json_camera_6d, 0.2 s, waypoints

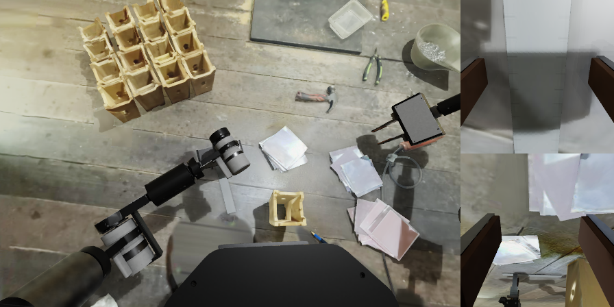R 516 -59 896, -59 38 71, 29 92 -26, 42. L -38 42 956, -4 30 95, 96 -24 11, 55. Camera 945, 3 -29 -96
{"right": {"position": [0.516, -0.059, 0.896], "rotation": [0.757, -0.056, 0.651, 0.290, 0.922, -0.257], "gripper": 0.042}, "left": {"position": [-0.038, 0.042, 0.956], "rotation": [-0.261, -0.925, 0.276, 0.965, -0.239, 0.111], "gripper": 0.055}}

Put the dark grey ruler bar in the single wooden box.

{"right": {"position": [0.516, -0.059, 0.896], "rotation": [0.757, -0.055, 0.652, 0.289, 0.922, -0.258], "gripper": 0.042}, "left": {"position": [-0.038, 0.042, 0.958], "rotation": [-0.261, -0.925, 0.276, 0.965, -0.239, 0.112], "gripper": 0.056}}
